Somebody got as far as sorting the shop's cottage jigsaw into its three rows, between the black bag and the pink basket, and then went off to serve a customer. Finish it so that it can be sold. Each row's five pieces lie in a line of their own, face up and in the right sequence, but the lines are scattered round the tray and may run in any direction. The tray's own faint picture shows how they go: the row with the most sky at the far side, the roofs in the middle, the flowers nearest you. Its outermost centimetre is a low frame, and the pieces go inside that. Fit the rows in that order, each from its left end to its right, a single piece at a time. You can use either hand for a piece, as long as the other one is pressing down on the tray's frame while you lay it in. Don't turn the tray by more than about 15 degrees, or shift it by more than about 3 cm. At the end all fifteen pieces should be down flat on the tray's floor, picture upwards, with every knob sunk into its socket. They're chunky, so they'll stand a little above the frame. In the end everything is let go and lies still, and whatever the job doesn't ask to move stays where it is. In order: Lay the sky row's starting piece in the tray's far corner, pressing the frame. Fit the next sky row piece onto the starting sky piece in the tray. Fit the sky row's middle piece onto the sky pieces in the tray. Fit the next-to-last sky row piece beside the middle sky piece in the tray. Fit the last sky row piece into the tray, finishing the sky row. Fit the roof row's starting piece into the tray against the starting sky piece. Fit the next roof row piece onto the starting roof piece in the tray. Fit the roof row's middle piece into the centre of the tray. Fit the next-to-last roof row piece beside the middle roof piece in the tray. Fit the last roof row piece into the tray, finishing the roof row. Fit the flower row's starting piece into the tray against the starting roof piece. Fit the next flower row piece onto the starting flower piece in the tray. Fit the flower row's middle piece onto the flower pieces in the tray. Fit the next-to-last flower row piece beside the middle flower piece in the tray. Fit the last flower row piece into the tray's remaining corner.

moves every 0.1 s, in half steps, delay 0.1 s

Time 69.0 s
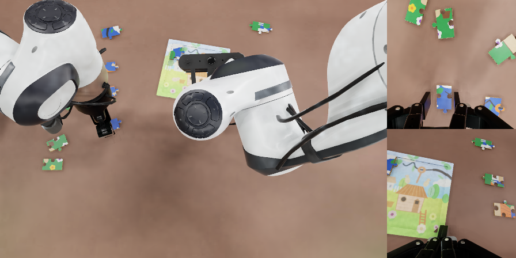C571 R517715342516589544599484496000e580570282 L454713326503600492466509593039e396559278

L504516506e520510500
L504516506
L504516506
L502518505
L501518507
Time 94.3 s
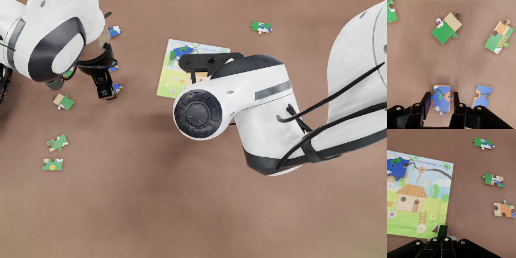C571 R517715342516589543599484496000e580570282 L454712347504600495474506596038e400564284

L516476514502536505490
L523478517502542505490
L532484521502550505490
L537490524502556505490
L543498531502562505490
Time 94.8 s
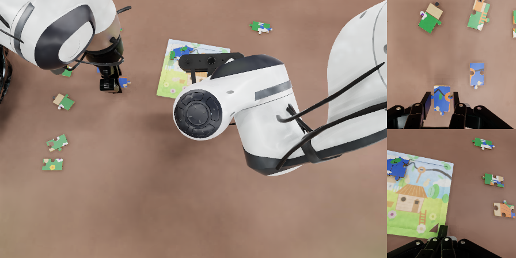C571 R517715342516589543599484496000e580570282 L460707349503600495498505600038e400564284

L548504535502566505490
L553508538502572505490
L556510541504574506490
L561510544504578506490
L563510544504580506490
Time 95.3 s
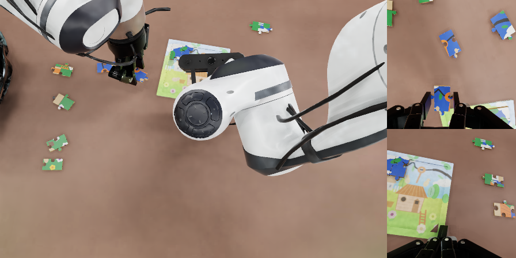C571 R517715342516589543599484496000e580570282 L470705353502600494541504591038e403568288

L565510545504582506490
L565510545504582506490
L565512545504580506490
L565512545504578506490
L562514546504576506490
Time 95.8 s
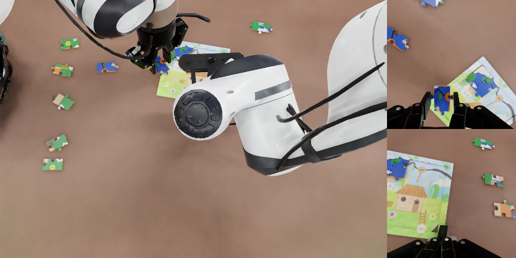C571 R517715342516589543599484496000e580570282 L483705359500600495582503558038e409576294

L561516545504574506490
L555518543506568507490
L553520542506564507490
L547522537506558507490
L543522535505552504490
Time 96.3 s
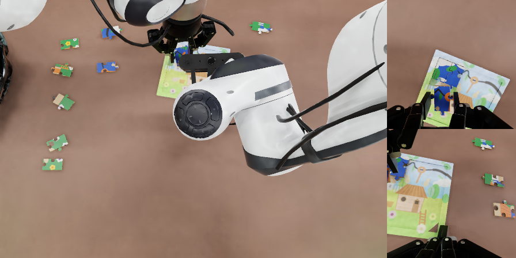C571 R517715342516589543599484496000e580570282 L495706364498600496599503516038e413585299

L536524532505544504490
L530524531505538504490
L523524526504532506490
L518524524506526507490
L511522518506518507490
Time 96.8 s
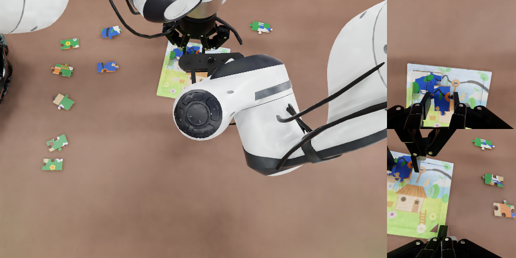C571 R517715342516589543599484496000e580570282 L501709368498600497599502490038e417593302

L509520515506514507490
L503516512504508506490
L499510511504506506490
L496508509506504505490
L496506509506504505490
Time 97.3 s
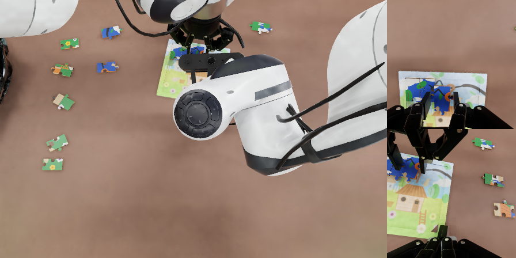C571 R517715342516589543599484496000e580570282 L503711369498600497599502484038e418597303

L494506508506504505490
L495506506505502504490
L495506506505502504490
L495506506505502504490
L495506506505502504490
L495506506506502505490
L497506505505502504490
L498506504
L499504502
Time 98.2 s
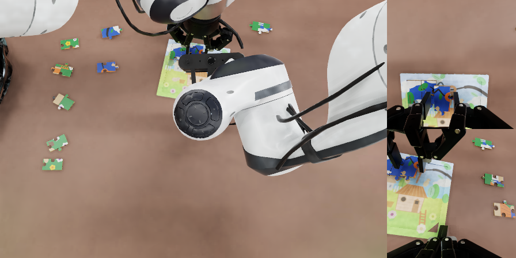C571 R517715342516589543599484496000e580570282 L503712370497600498598503482038e418597303

L498504504
L498504504
L498504504
L498502504
L501502503
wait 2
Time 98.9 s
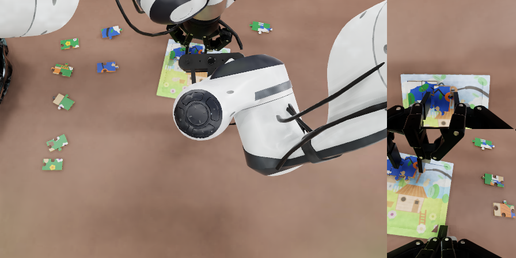C571 R517715342516589543599484496000e580570282 L503712370496600499598504481038e418597304

hold
L502504501
L502506501
L502506501
L502506501
L502506501
L502504501
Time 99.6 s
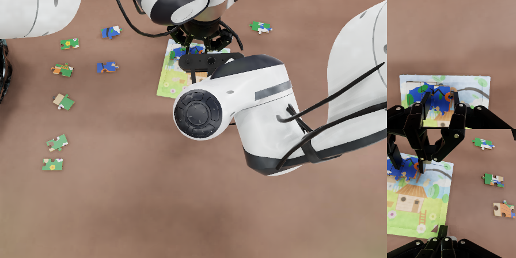C571 R517715342516589543599484496000e580570282 L503713370496600499598504482038e418598304

L502504501
hold
hold
hold
hold
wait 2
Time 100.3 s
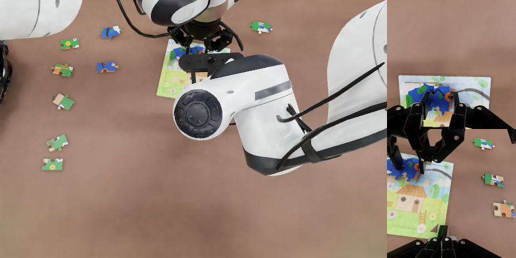C571 R517715342516589543599484496000e580570282 L503714370495600499598504482038e418598304

hold
L502502501
L502504501
L504504502
L504504502
L504502502
L502502501
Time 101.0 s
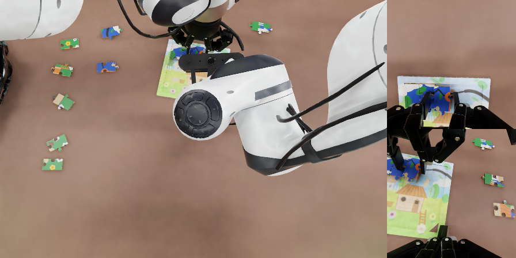C571 R517715342516589543599484496000e580570282 L503714370496600499598504483038e419599304

hold
hold
L500502500
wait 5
L500498500500498500514
L500498500500498500509
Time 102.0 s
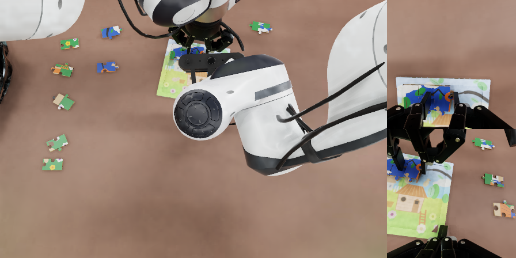C571 R517715342516589543599484496000e580570282 L503715371496600499598504483038e419600304

L498498499500498500509
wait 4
L498492499
L498484499
L498476499
L496466498
